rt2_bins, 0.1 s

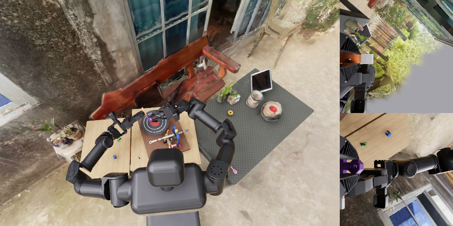R 439 74 288, -18 94 -30, 55 35 76, 22. L 484 136 288, 38 -88 28, -77 -13 63, 15. Camera -93 -20 1300, 49 -3 -87, -9 -100 -2

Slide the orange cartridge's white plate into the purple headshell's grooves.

0 128 128 128 128 128 128 255 128 127 127 128 128 128 255
